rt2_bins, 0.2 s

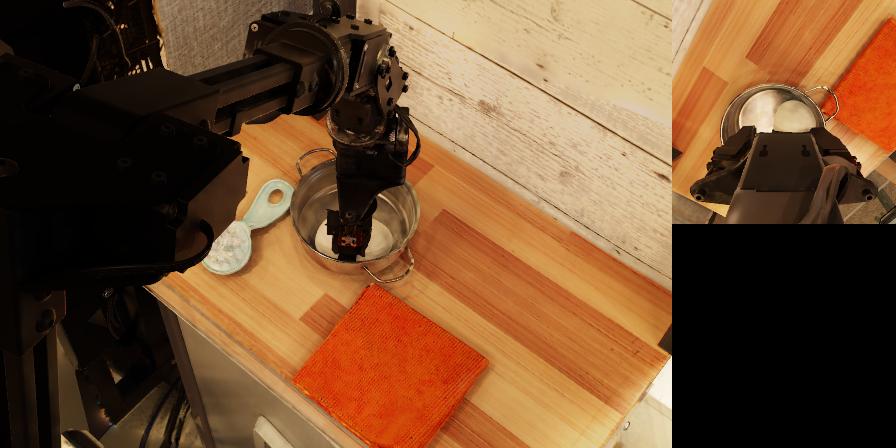R 329 77 45, 0 0 -100, -82 -57 0, 51. Camera 19 -163 600, 44 36 -83, 63 -77 0

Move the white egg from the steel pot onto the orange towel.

0 132 131 122 129 126 130 26
